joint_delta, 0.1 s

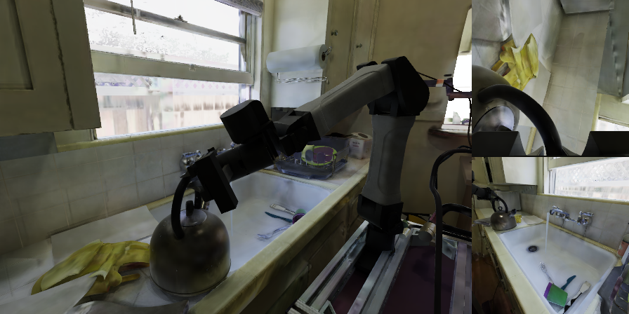R joints 59 91 63 0 23 -78, 323 333 231, 75 49 -43, 37 23 90, 18. Camera -77 617 408, 65 -72 -25, -74 -67 0

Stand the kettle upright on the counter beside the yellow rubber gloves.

R499502480526500499482
